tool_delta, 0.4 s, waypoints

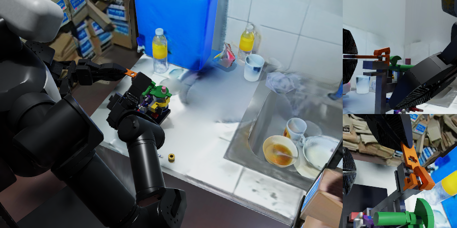R -173 940 886, -13 59 80, 80 53 -26, 0. L -165 881 958, 100 -2 -2, 2 100 0, 5. Camera 1068, 0 76 65, 100 0 0

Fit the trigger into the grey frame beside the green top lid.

R500500500 L501503501499500500495
